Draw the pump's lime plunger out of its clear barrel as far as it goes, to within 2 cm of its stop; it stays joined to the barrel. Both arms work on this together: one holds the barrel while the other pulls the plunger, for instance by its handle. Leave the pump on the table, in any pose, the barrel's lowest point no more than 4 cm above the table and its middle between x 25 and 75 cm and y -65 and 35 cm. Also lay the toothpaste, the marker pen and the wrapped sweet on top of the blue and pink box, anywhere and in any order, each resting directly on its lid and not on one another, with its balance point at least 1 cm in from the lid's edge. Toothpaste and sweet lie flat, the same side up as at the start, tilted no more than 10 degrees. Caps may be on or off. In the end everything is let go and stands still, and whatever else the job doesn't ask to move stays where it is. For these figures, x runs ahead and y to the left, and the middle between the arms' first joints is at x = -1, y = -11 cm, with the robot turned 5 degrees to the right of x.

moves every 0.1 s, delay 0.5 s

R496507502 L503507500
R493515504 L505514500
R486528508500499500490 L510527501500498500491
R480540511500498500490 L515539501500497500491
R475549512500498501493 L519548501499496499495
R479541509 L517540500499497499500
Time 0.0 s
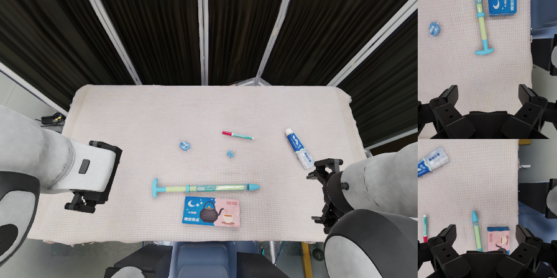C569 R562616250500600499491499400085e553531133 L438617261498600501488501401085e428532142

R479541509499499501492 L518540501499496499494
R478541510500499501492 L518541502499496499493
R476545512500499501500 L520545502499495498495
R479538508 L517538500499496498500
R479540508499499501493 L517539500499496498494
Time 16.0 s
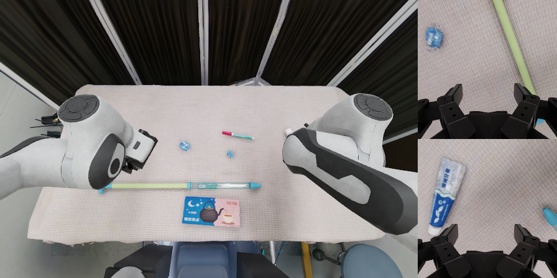C569 R580661294500600503425501434080e562529199 L445657289500600500458500409073e434525195

R531516530497516500500 L532520533501509501500
R523515524497511499500 L530520532501508500500
R516512518497507499500 L526519529500507500500
R511509514497505499500 L521517526501506500500
R507507510497504500500 L520516524501505501500
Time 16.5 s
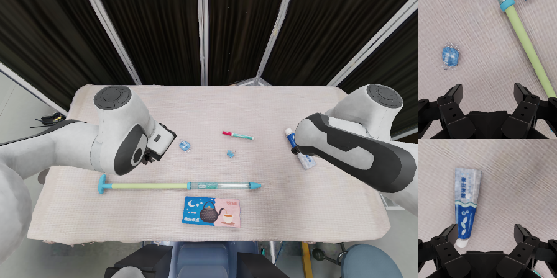C569 R592664302499600503413501451080e565533207 L457660296500600500447500415073e435527204

R506505508497504500500 L517515522501504501500
R505505506497503500500 L516514521501503501500
R505505505497503499500 L514514519
R504505504497503499500 L513513518
R504505504497503499500 L510513516
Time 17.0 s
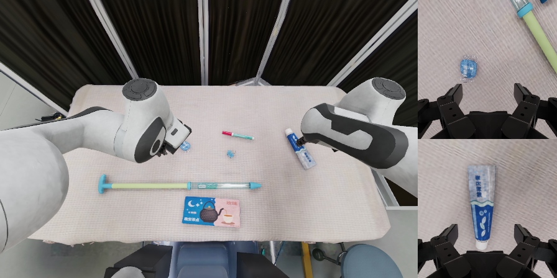C569 R597666307500600502410501457080e567537213 L466663302501600500440500420073e437530212

R504505504498502499500 L509512515
R503504503 L509512515
R502502502 L510512515
L509512514500501501500
L506512512
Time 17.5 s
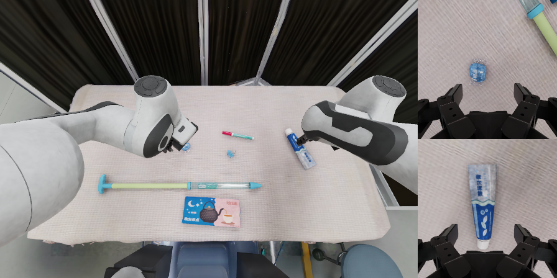C569 R598667308499600501409499459080e567538214 L471664305501600500439501421073e438532215

R500498499 L504511510
R500498498 L502511509
R500499498 L502510509
R500499498 L502510509
R500499498 L502509508
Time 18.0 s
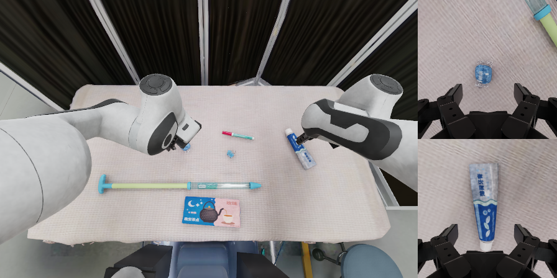C569 R599668309500600500408500460080e568539216 L473665307501600500438501421073e438533218

R499499498 L501507506
R499499498 L500504504
R499499498 L499501503
R499499498 L499499501
R499499498 L499497500
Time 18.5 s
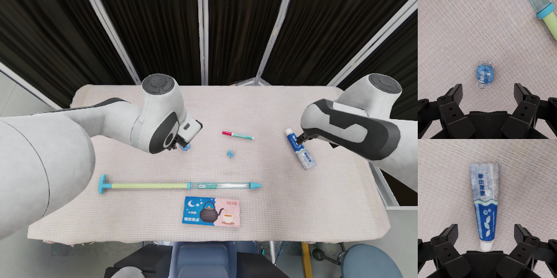C569 R599668309500600500408500460080e568539216 L474667308501600500438500422073e438534219

R499499498 L499498499
R499499498 L499498498
R499499498 L499498498
R499499498 L499498498
R499499499 L499498498
